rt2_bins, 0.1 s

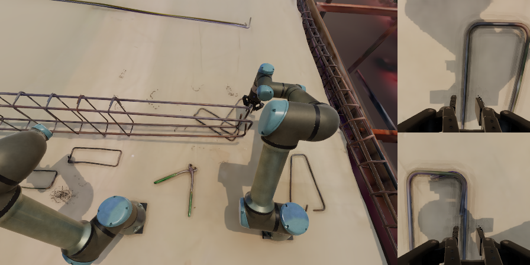R 647 -278 32, -9 6 -99, -51 -86 0, 28. L 216 913 51, 0 14 -99, -100 -2 0, 30. Camera -108 21 1030, 50 1 -86, 4 -100 1

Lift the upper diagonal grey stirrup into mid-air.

0 128 128 126 128 128 128 173 128 128 128 128 128 128 169
